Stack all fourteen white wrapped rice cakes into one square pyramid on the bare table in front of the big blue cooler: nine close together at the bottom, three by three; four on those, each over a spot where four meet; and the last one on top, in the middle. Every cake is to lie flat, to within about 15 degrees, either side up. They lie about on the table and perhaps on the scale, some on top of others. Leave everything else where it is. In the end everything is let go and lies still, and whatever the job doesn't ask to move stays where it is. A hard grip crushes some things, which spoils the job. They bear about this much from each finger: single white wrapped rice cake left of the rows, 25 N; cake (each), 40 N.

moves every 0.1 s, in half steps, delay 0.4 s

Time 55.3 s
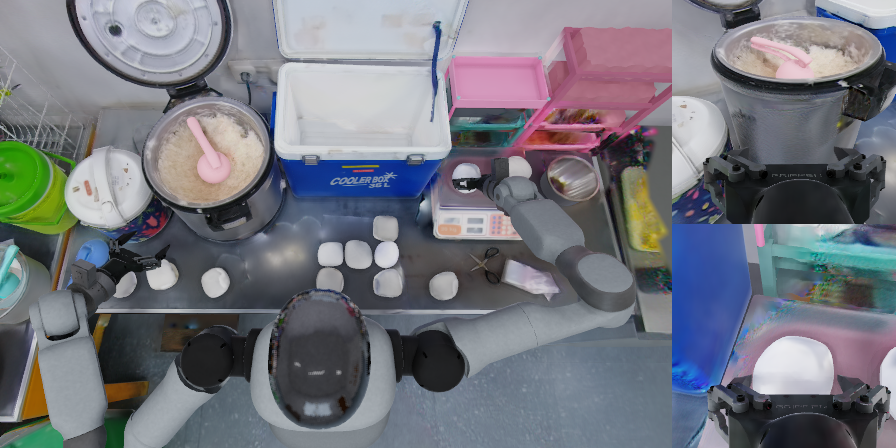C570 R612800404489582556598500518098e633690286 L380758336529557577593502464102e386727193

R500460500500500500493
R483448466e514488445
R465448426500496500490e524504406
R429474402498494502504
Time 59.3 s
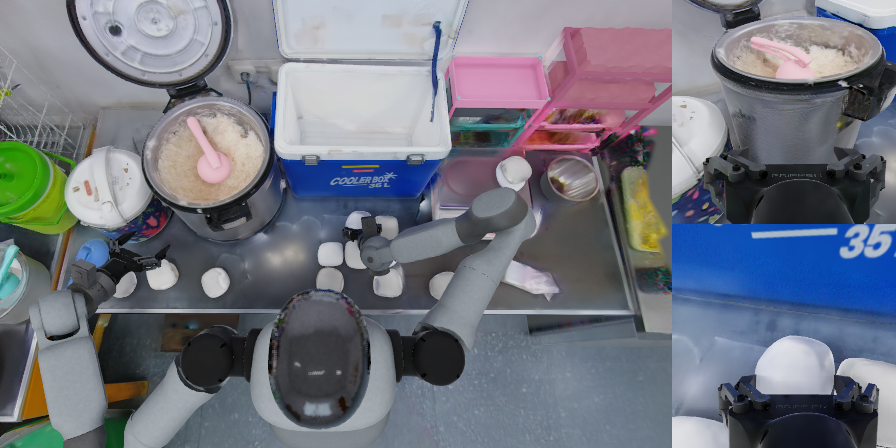C570 R522827369489582557598501518087e598704331 L380758336529557577593502464102e386727193

R500480500
R502460500
R528442479496484498500e546430458
R557434457492466497500e585406418
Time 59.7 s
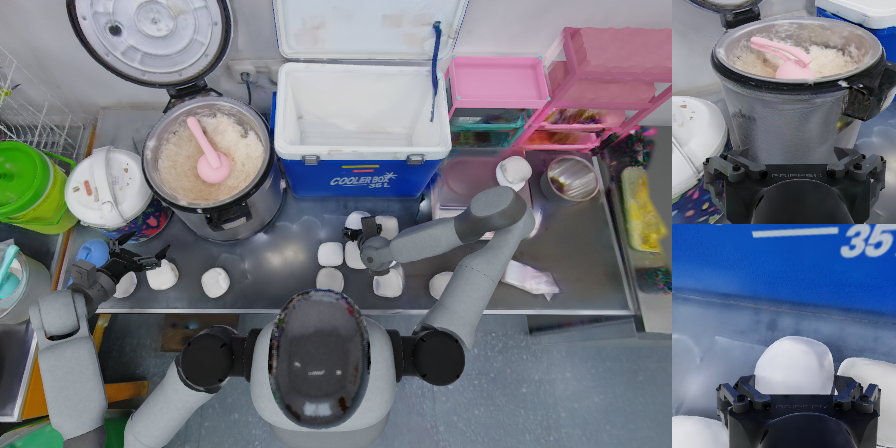C570 R522827369489582557598501518095e598702331 L380758336529557577593502464102e386727193

R586448442490458495500
R597464433491454493500
R604478430489456493500
R601480434491458493500
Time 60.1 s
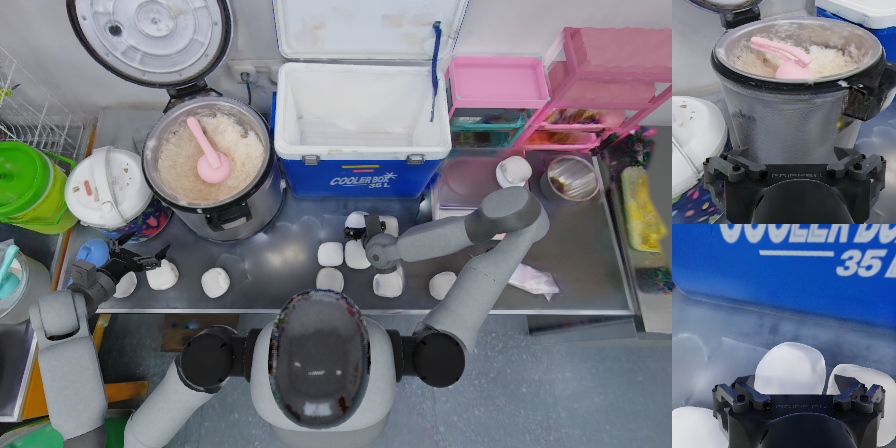C570 R525818366484583554596500527094e604695326 L380758336529557577593502464102e386727193

R601482438493458491500e558470361
R599486440495458491500e541472375
R602486442497458494500
R609488439495456491500
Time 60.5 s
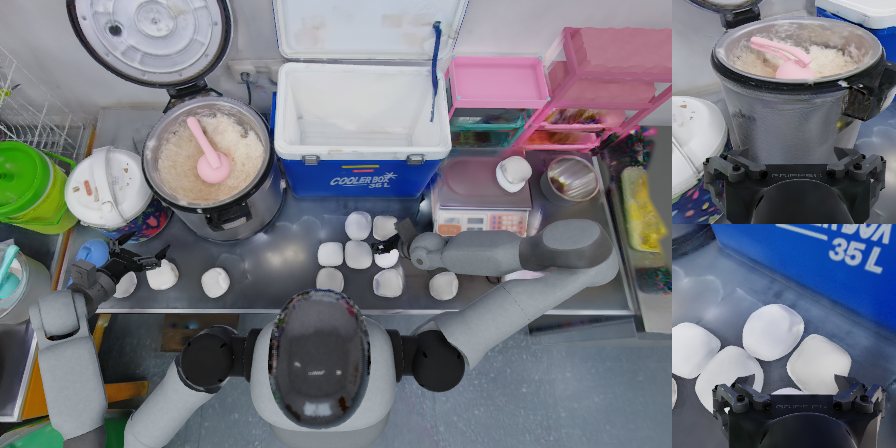C570 R545811351470588538577499563094e623678298 L380758336529557577593502464102e386727193

R613490441497454490500
R615492439497452488500
R615494437495452489500e480460480
R615496437497450492500e488474481
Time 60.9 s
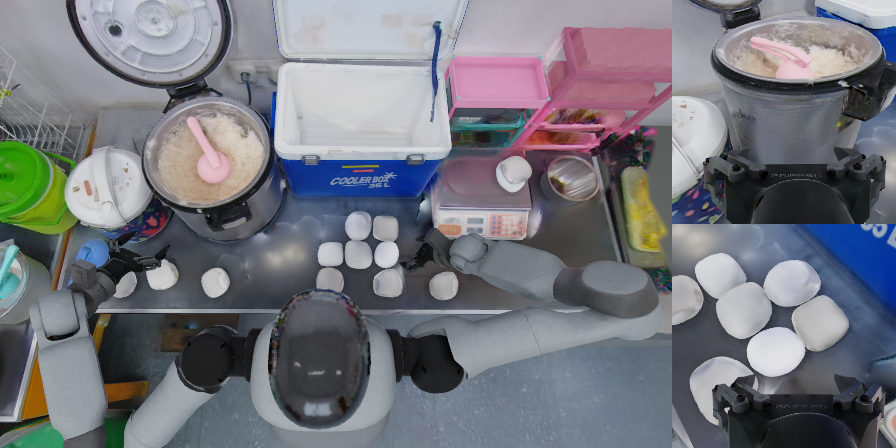C570 R564808336463590522550499586094e627669278 L380758336529557577593502464102e386727193

R604500448497456494500
R591502453497462494500
R561506470498474496500
R536512480496484496500
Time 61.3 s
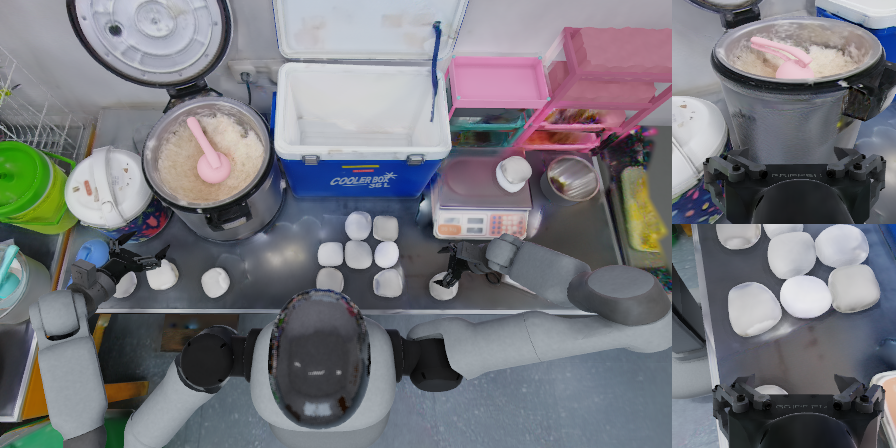C570 R586807323463593506513498599094e623659274 L380758336529557577593502464102e386727193

R515510489498492498500
R502504496
hold
hold
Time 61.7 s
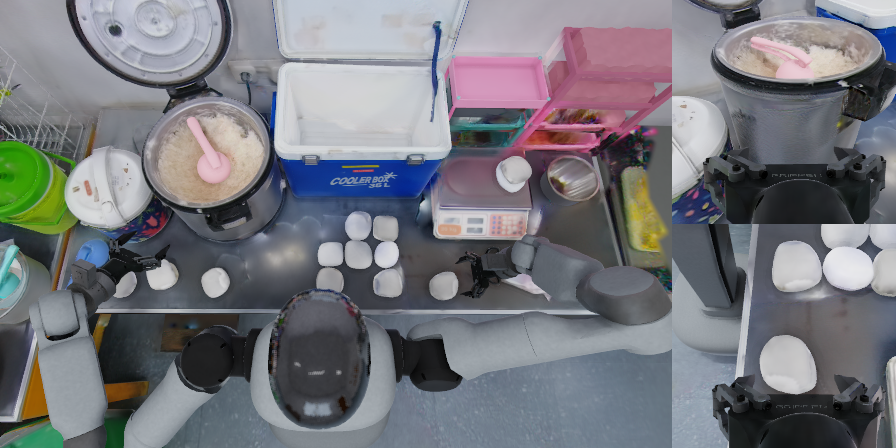C570 R598807316466594498493500600094e622658273 L380758336529557577593502464102e386727193

hold
R490522497500500502507
R482544498500500502507
R474562495498502500506
R472568497
R472562497
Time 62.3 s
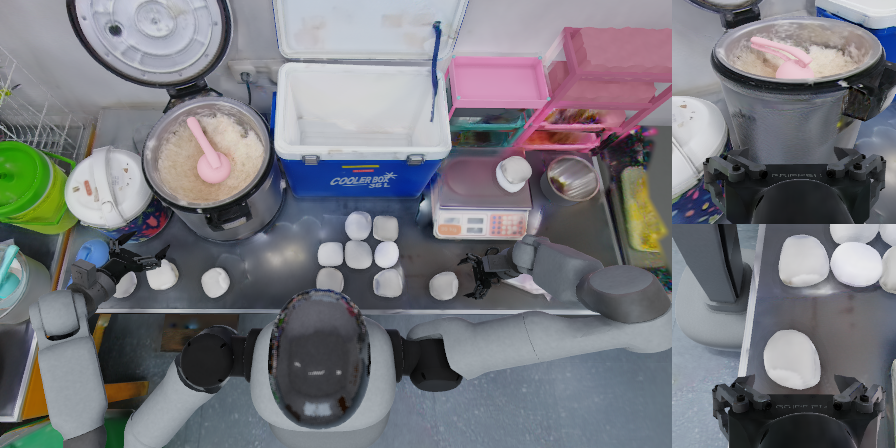C570 R599809315466594497491500600095e623660274 L380758336529557577593502464102e386727193

R476556498
R484540498e523548492
R488526497e517536490
R496512502
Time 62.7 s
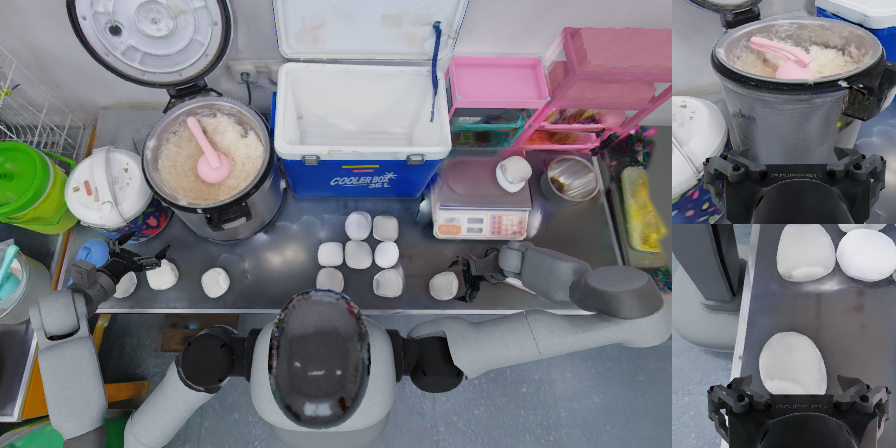C570 R594822315467594496491501600100e629671276 L380758336529557577593502464102e386727193

hold
hold
hold
R500500498500500500472
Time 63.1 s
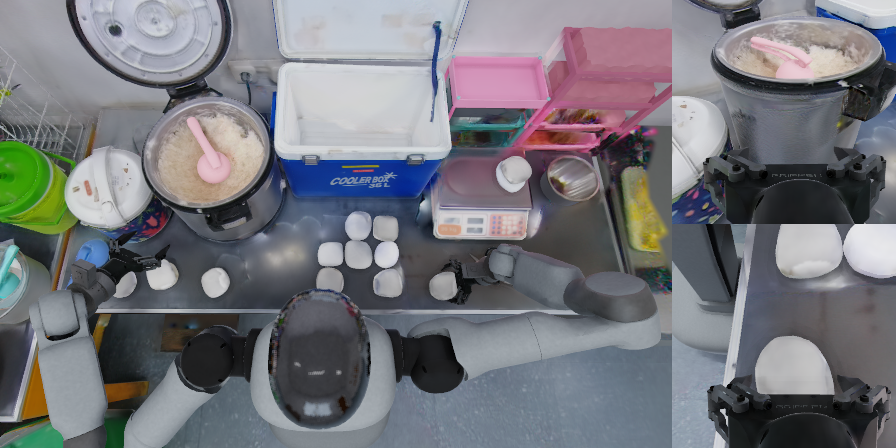C570 R592828315466594496491501600100e632678276 L380758336529557577593502464102e386727193

R500502498500500500472
R500500500500500500479
R498500500500500502490
R498478500500500502491
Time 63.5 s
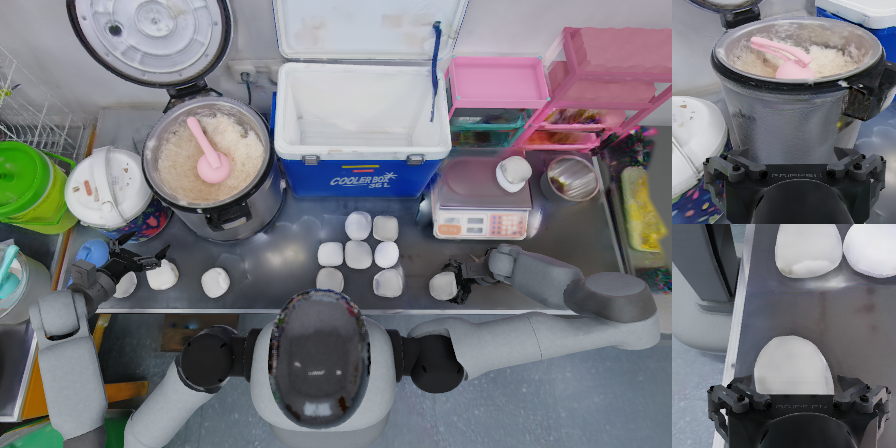C570 R592828315466594496491501600097e632679276 L380758336529557577593502464102e386727193

R498456500500500500491
R455436509500502498490
R408428513500506498490
R366440511500506500490
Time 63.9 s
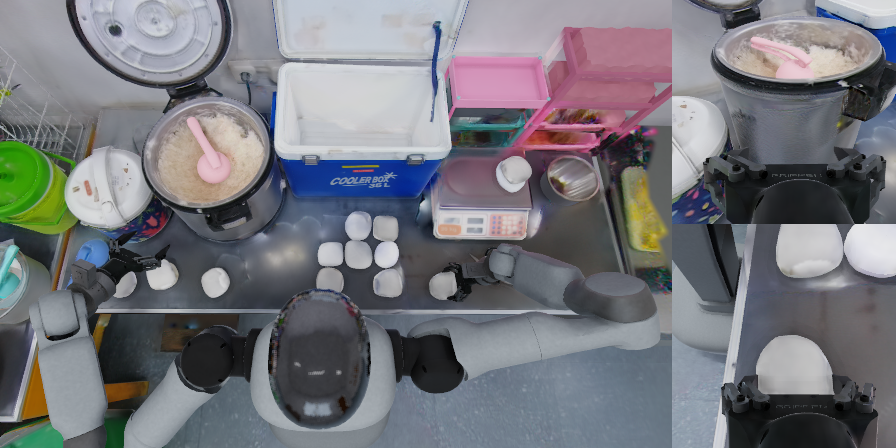C570 R592828314466594496491501600082e632678276 L380758336529557577593502464102e386727193

R353460507500508500490
R341474500500508504490e520552516
R340480494500506504490e521568534
R338488494500508504490
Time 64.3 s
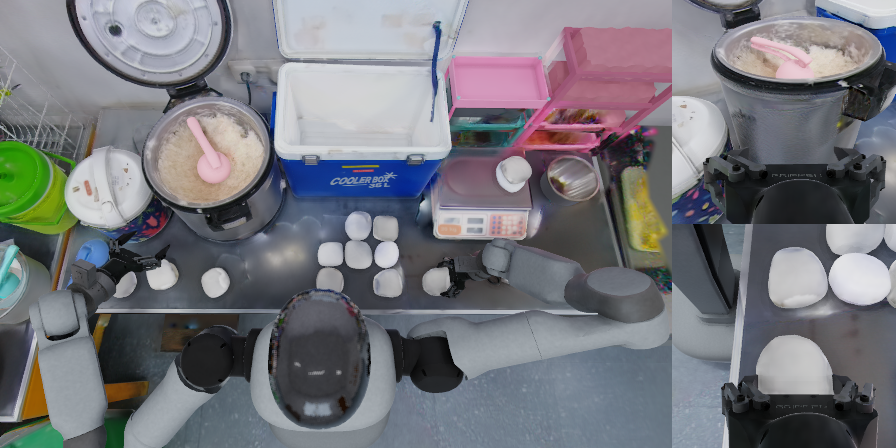C570 R581816317468595497496502600082e628670276 L380758336529557577593502464102e386727193

R340494490500506504490
R359504484500502504490
R375512483502500504490
R417518488e433506604
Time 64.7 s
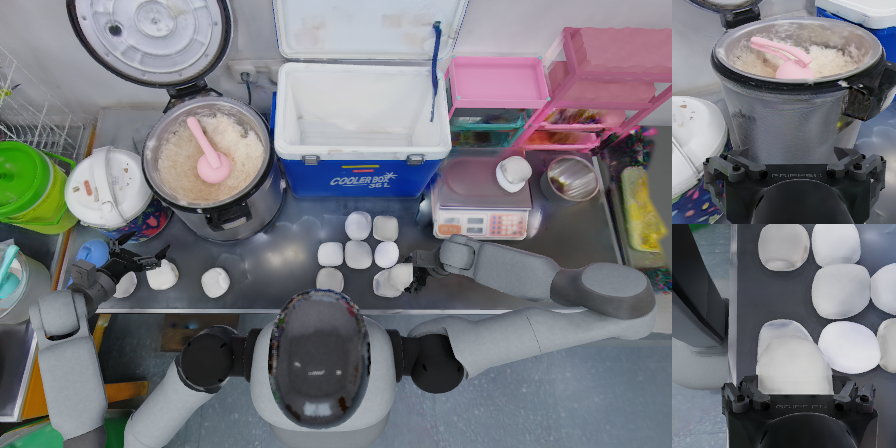C570 R551811319468595501505501600082e629677283 L380758336529557577593502464102e386727193

R449520487e438488578
R484514496
R496506498
hold
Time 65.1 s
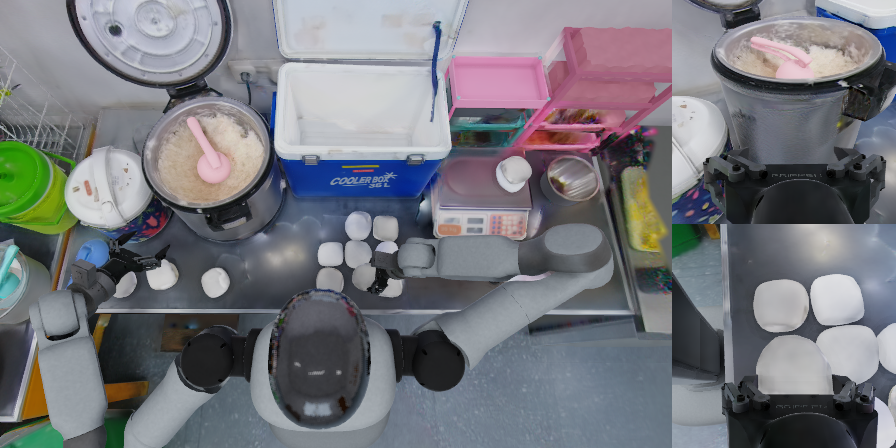C570 R523813317465594503510500600082e621685306 L380758336529557577593502464102e386727193

hold
hold
R498522498
R498544498
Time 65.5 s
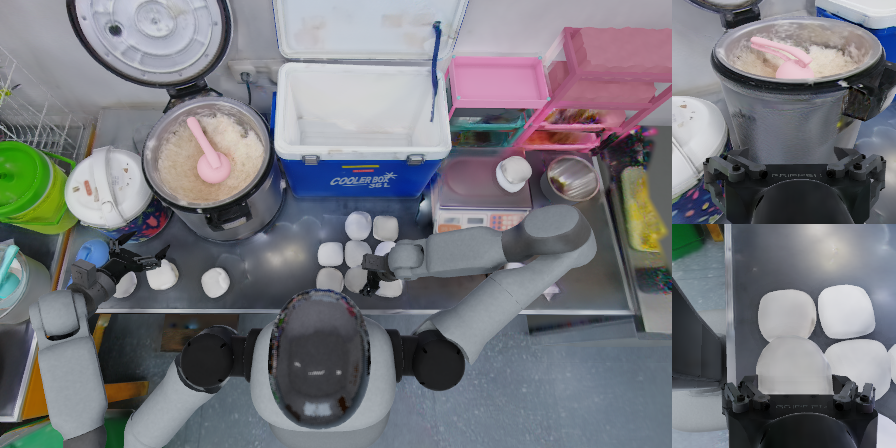C570 R521815317466594503509500600082e614685314 L380758336529557577593502464102e386727193

R502554496e468520541
R502552496e464518541
R504540498
R502526498
R502512500
Re491496505
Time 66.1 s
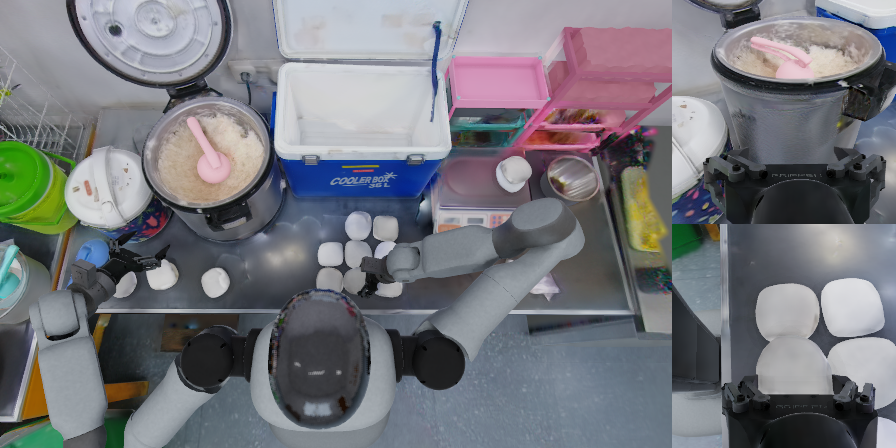C570 R520824317465594503509500600082e611688319 L380758336529557577593502464102e386727193

Re493494505
hold
R500500502500500500514
R500500502500500500507
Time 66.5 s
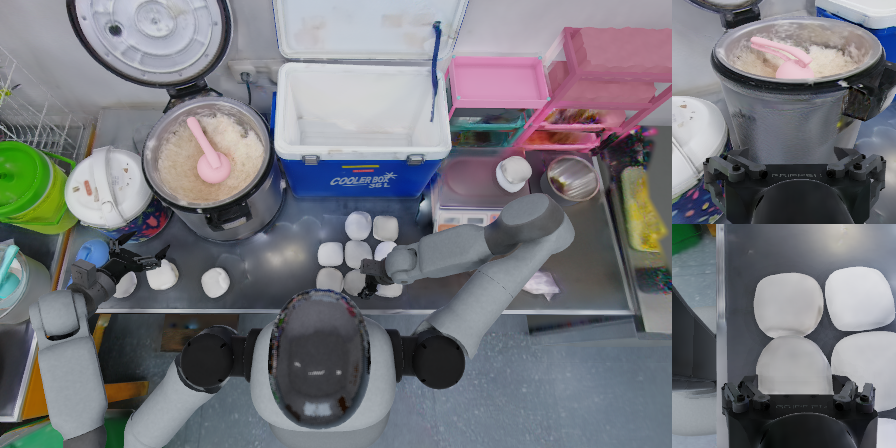C570 R521827316466594502509501600082e609690322 L380758336529557577593502464102e386727193

R500478500
R500456500
R536434522500510500500e532430441
R572424545500520502500e556418399
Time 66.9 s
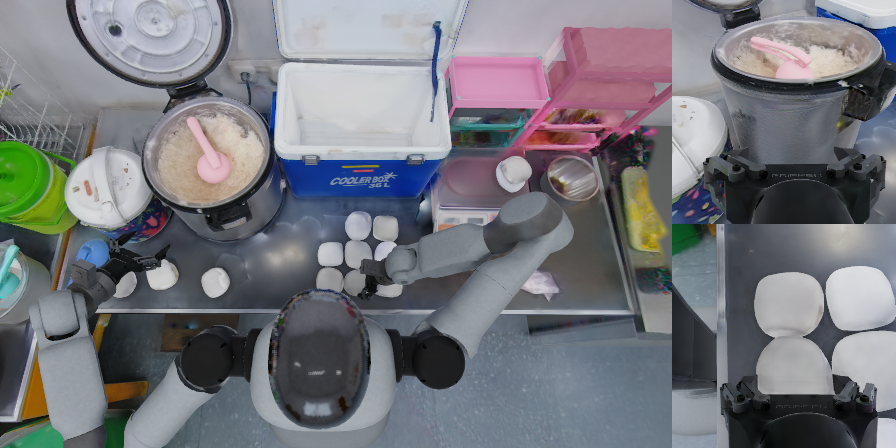C570 R521827317466594502509501600090e609688321 L380758336529557577593502464102e386727193

R600432568502530502500
R611444576504534500500
R618452580504534500500
R620454581502534502500
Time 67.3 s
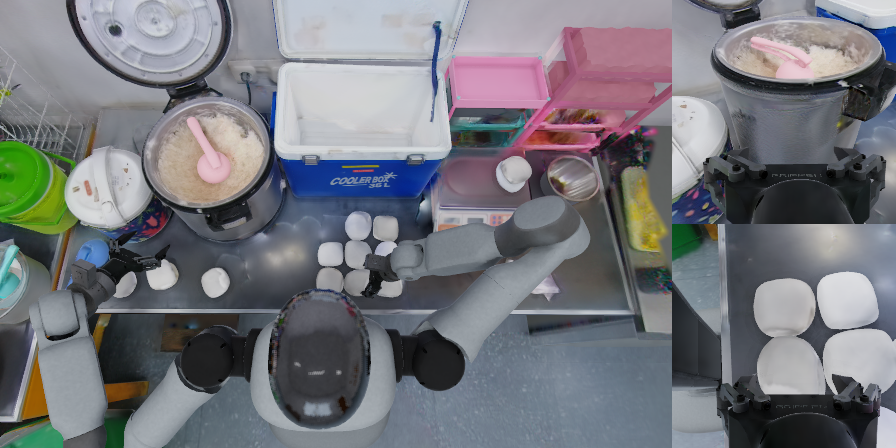C570 R528816320466594503515502599089e614679310 L380758336529557577593502464102e386727193

R624454581502536502500
R624456583504536500500
R624456581504536500500
R625456579502534500500
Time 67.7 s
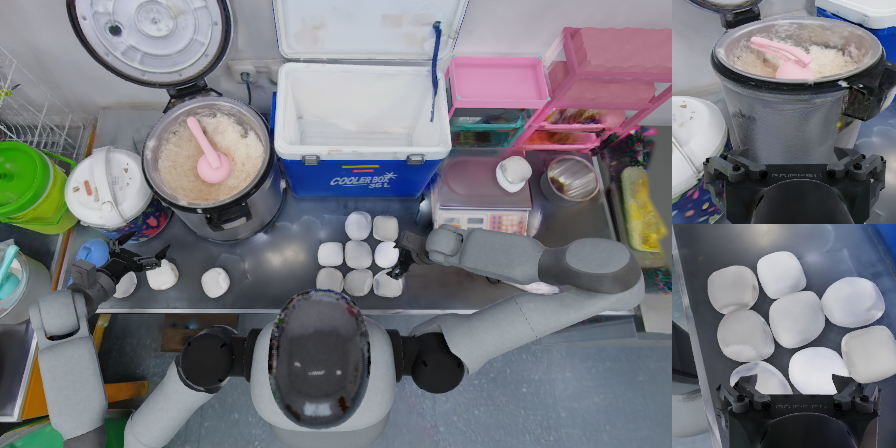C570 R550805334466593511537502593089e625671287 L380758336529557577593502464102e386727193

R627456579502534500500
R627456577502534500500
R627456575504536500500
R629456577504536500500
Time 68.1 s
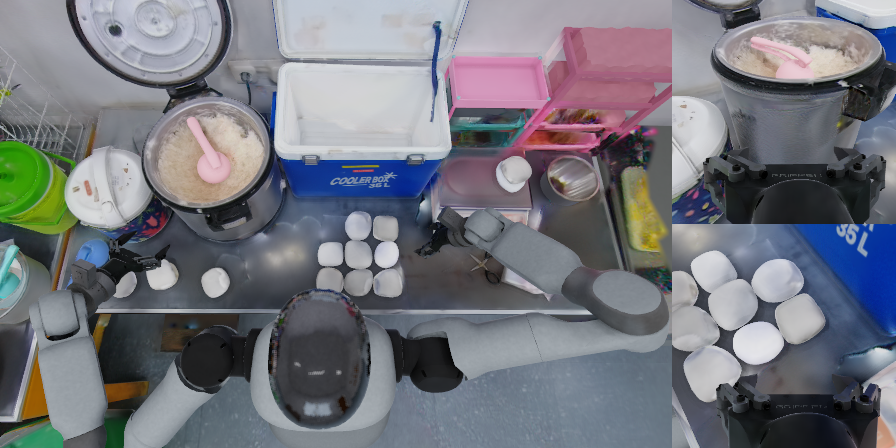C570 R574796350469593520558502581089e629669273 L380758336529557577593502464102e386727193

R627458575502534500500e490486517
R627458575502534500500e487484529
R629458573502534498500
R629458573502534498500
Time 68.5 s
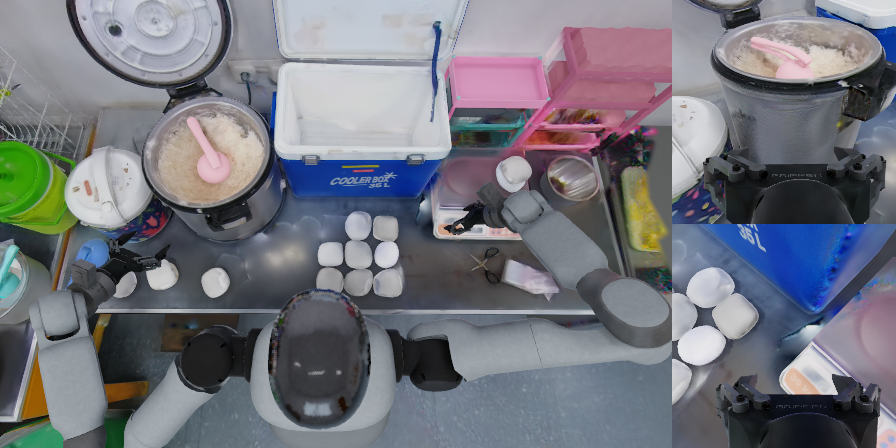C570 R599787365473592528576502565089e628667270 L380758336529557577593502464102e386727193

R627458573504534498500
R629458575504536498500
R616466566502532498500e477496564
R604472561502528496500e473496570
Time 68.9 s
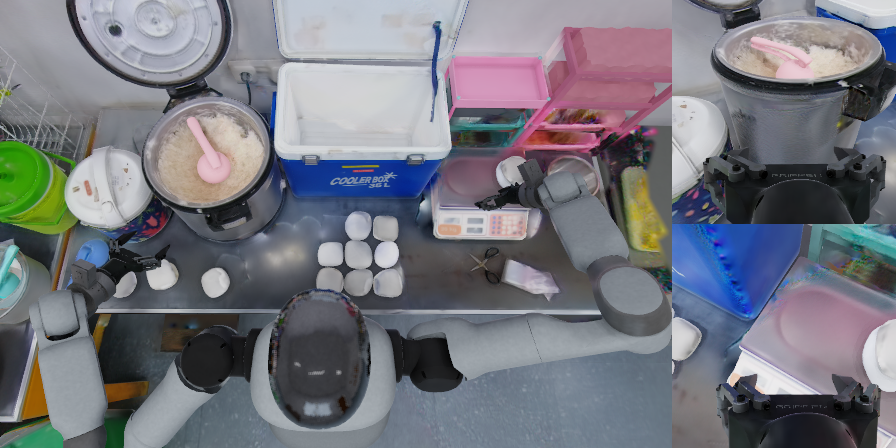C570 R624778380480591535590502544089e627667276 L380758336529557577593502464102e386727193

R576488542500520496500
R548500527500512498500
R521504512
R508502503e491494513
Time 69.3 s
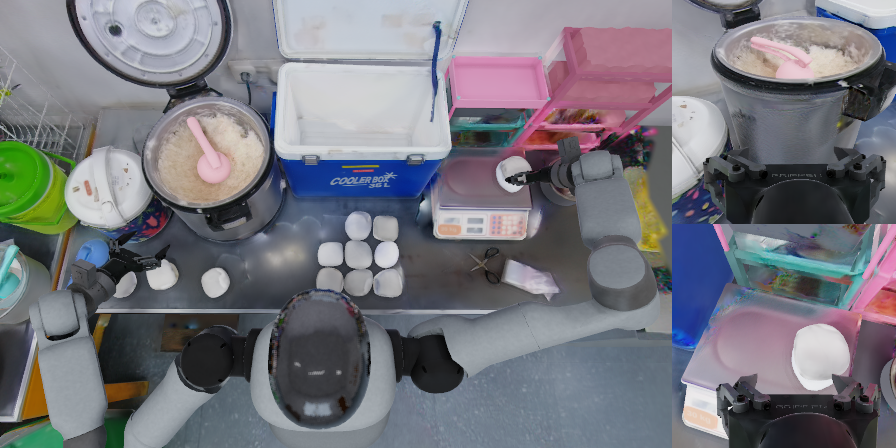C570 R646771395489590541597501523089e624668285 L380758336529557577593502464102e386727193

Re491490509
R502502498
hold
hold
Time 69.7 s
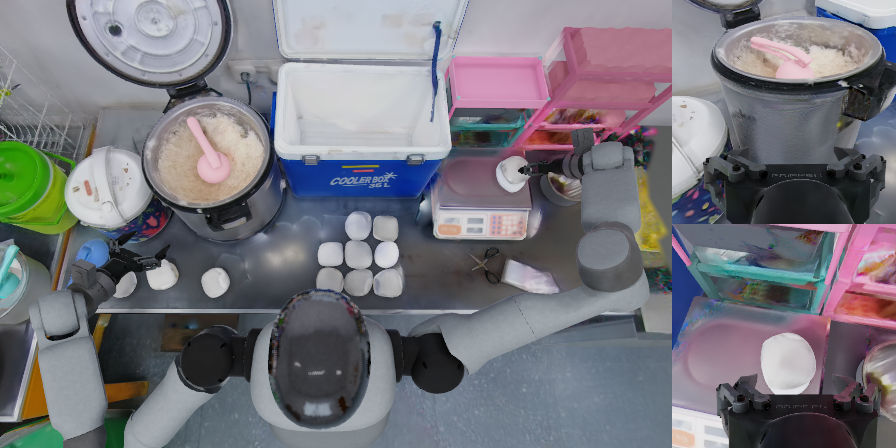C570 R652770398491590542598501518089e622668291 L380758336529557577593502464102e386727193

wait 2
R500506502500490500512
R500510504500480500513
R501524510500470498510
R500532518500464498500
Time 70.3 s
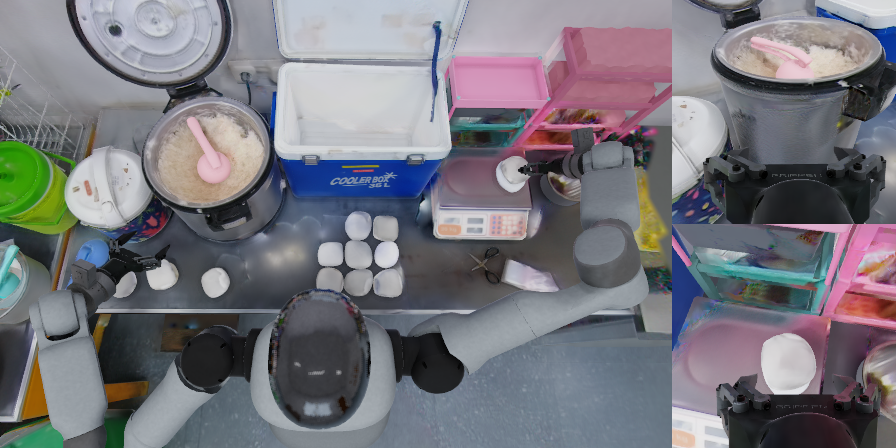C570 R652771398492590542598501518089e621668292 L380758336529557577593502464102e386727193

R498552524498476500500
R497562530500490498500
R491562527
R490554523
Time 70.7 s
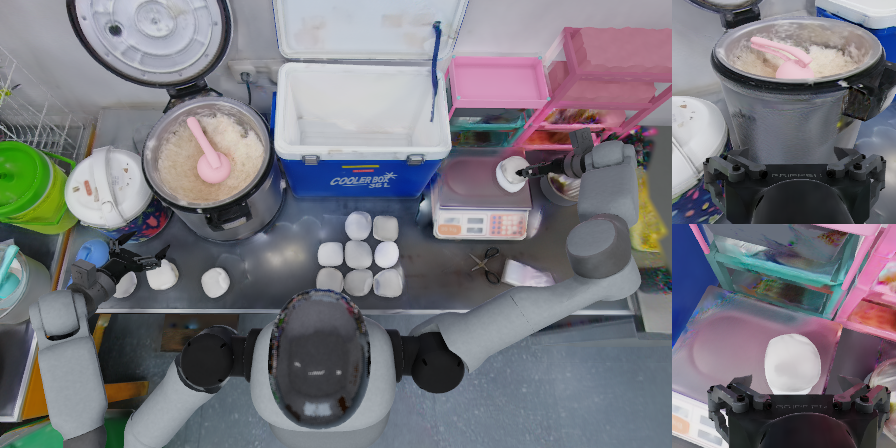C570 R650774399484590540594501535100e621672297 L380758336529557577593502464102e386727193

R492538517
R495524512
R499510506
R500502504
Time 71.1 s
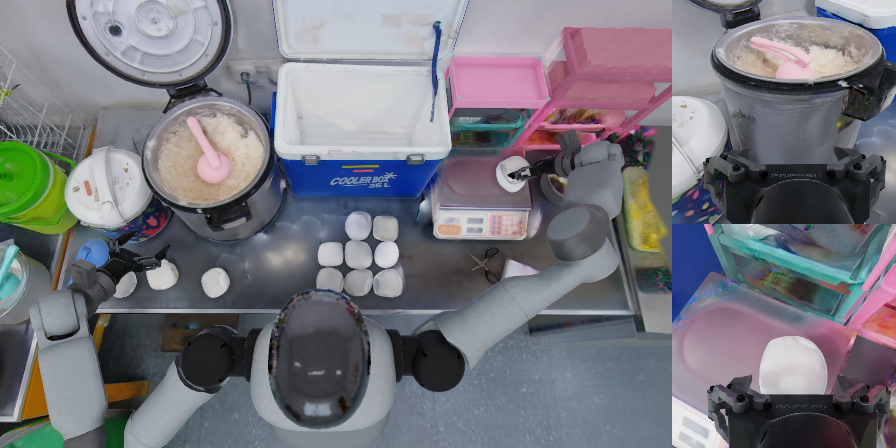C570 R649787405482591538591500542100e619681306 L380758336529557577593502464102e386727193

hold
hold
hold
hold
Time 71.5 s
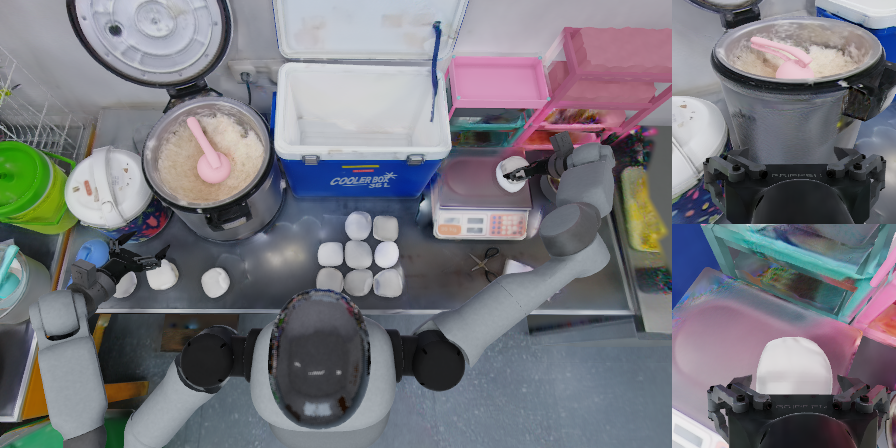C570 R649790406482591538590500543100e619684309 L380758336529557577593502464102e386727193

R498500502500500500467
R500502502500500500467
R500500500500500500475
R500502498500500500490
R498482498500500500491
R498464498500500500492
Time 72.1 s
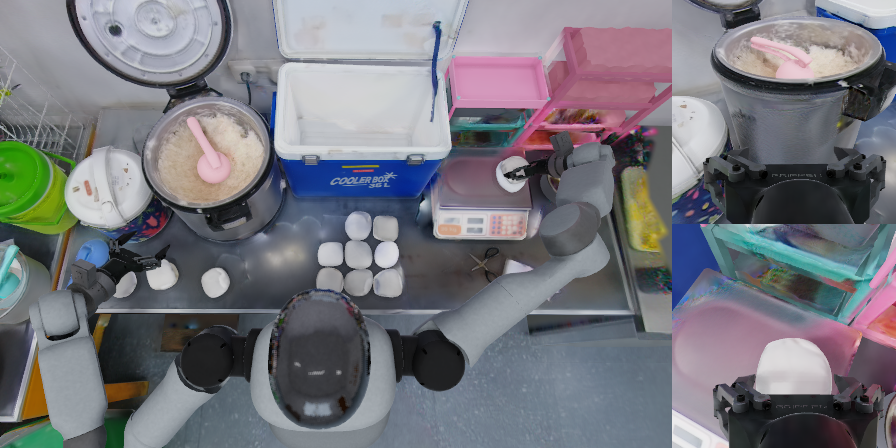C570 R648790406482590538590500543086e619684309 L380758336529557577593502464102e386727193

R472452483500500502492
R443454466
R408478453502502504490
R389502447504504504490e527454410
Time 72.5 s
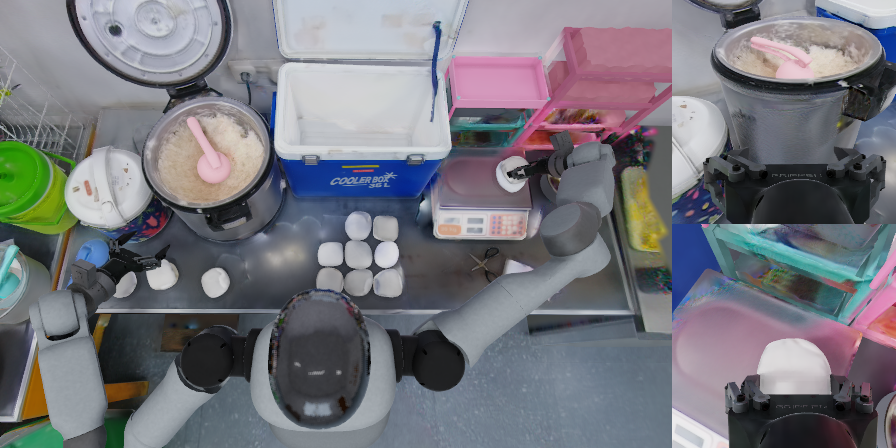C570 R648788406482591538590500543077e619682307 L380758336529557577593502464102e386727193

R370518439501504506490e529470414
R363518442501504506490
R359518445502504504490
R361522446502506504490
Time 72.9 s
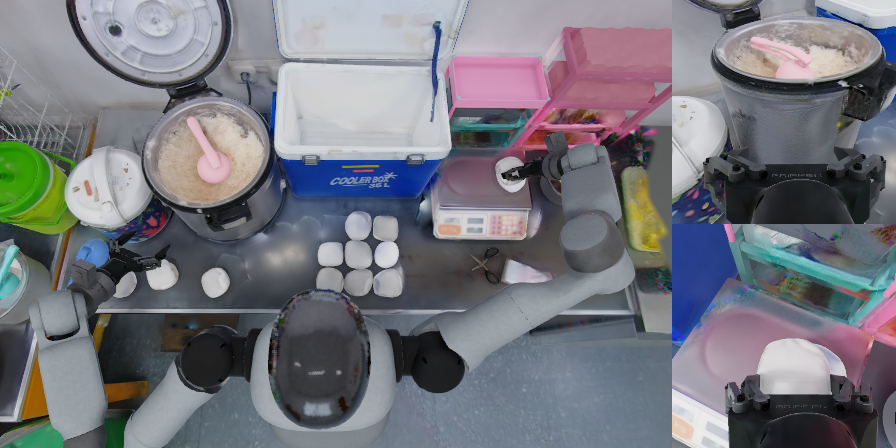C570 R635783398484590540592499540077e621670295 L380758336529557577593502464102e386727193

R359524447500506504490
R360524450500506504490e492488499
R360522456500506502490e486488517
R362524456500508500490
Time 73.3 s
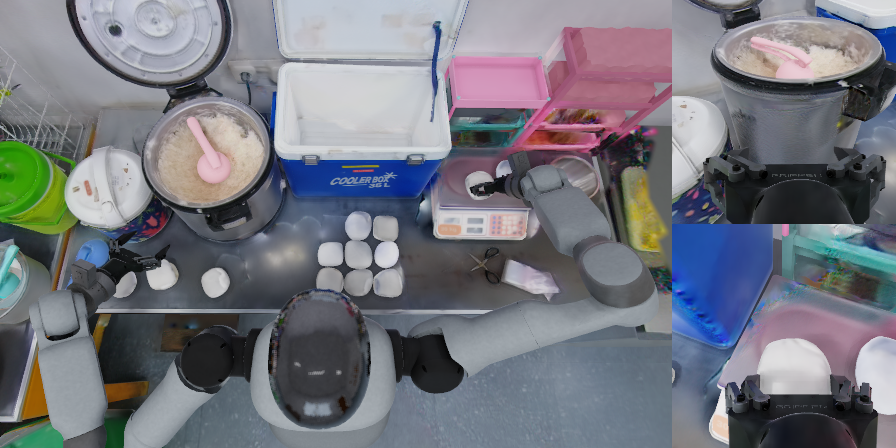C570 R609787387485589542594500534077e624666284 L380758336529557577593502464102e386727193

R359528460500508502490
R357530459498506502490
R359530464498508502490
R359530466498508502490e456520594
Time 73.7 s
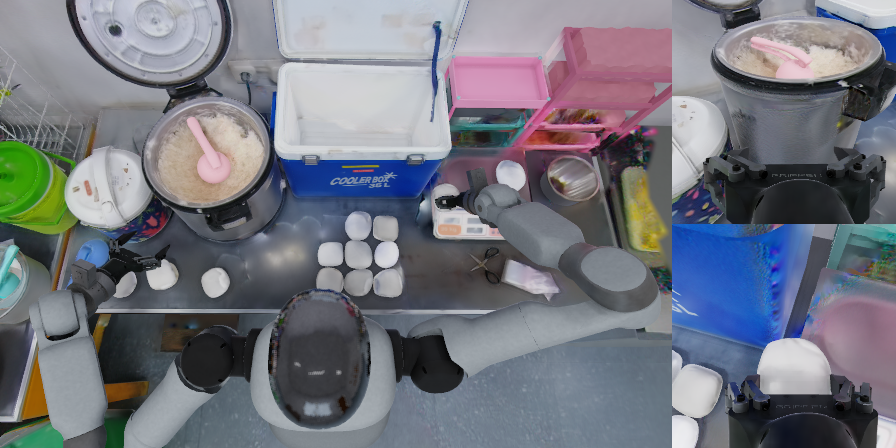C570 R587792380487589544596500527077e623665285 L380758336529557577593502464102e386727193

R361532468498508500490e443530605
R358532472498508500490
R358534476498508500490
R359534480498508500490
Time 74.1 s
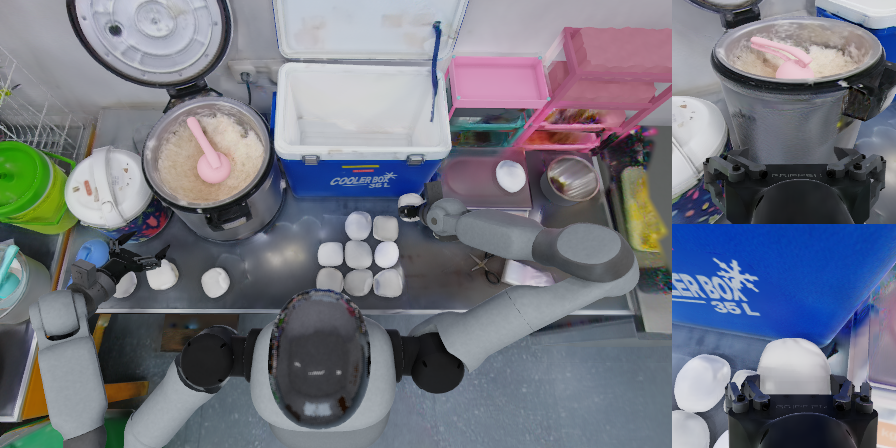C570 R556798373491589545598501517077e614667302 L380758336529557577593502464102e386727193

R361536486498508502490e410576597
R362536494498508502490e413596586
R376536495498510502490
R387532501498508500490
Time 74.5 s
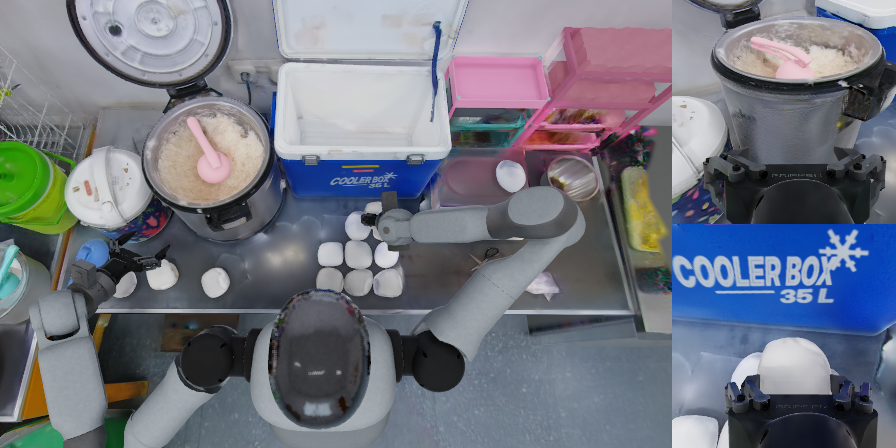C570 R529805368496590544600501508077e598675323 L380758336529557577593502464102e386727193

R423524504e455576532
R451518509500502502490e492578515
R481512504
R493502505
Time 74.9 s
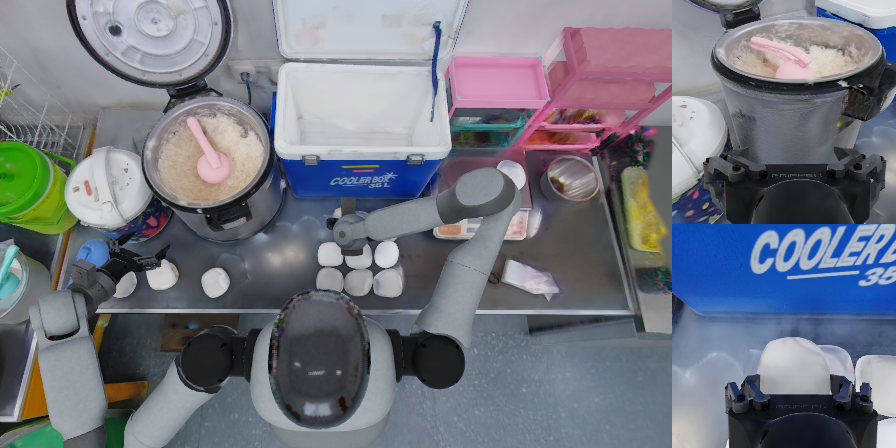C570 R508811366499590543600500502077e583688337 L380758336529557577593502464102e386727193

R499496506
R500498504
R500498504
R500498504
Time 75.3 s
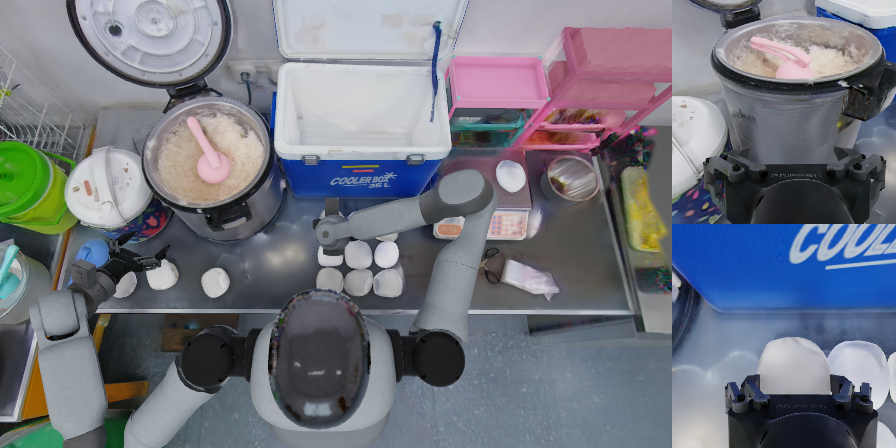C570 R499815367499591542600501501077e577699341 L380758336529557577593502464102e386727193

hold
hold
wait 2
R502522498
R502544496
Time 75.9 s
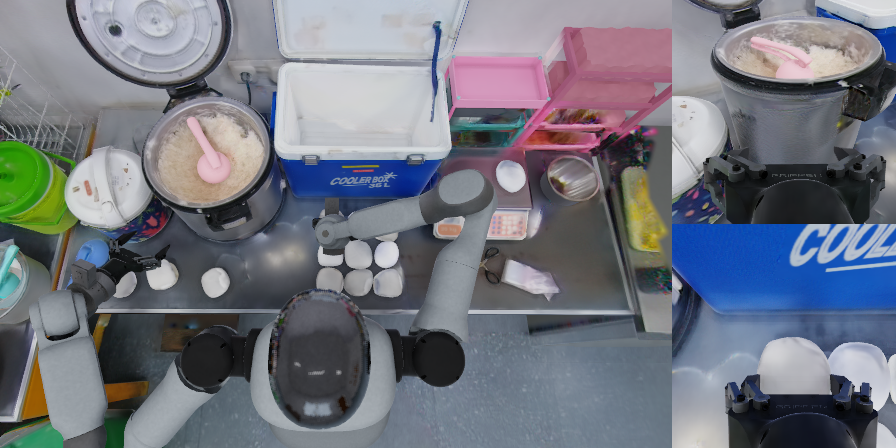C570 R499814367499591542600501501077e577699341 L380758336529557577593502464102e386727193

R503558492e500558504
R501556494e500560502
R501542494
R500526498
R498512500
R498506498
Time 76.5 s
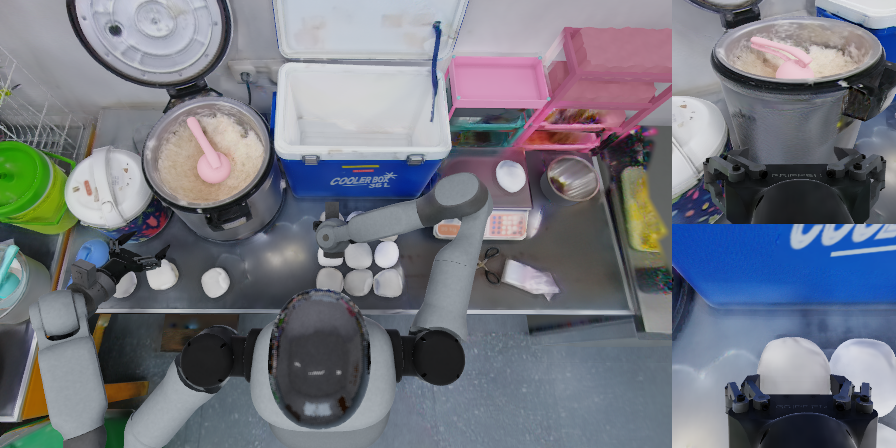C570 R499822367499590543600501501077e577705341 L380758336529557577593502464102e386727193

hold
hold
hold
hold
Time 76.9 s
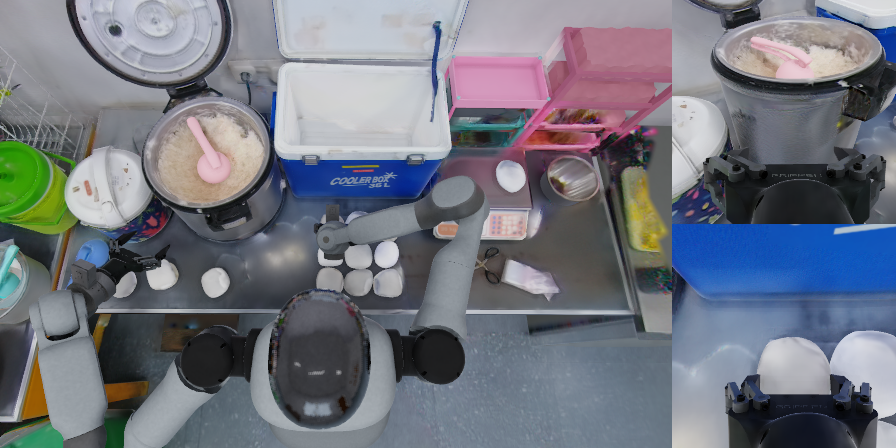C570 R500827367499591542600501500077e577709341 L380758336529557577593502464102e386727193

R498500498500500500514
R500502498500500500507
R500480498
R500458498
R541434510506490499500
R587428517512482497500
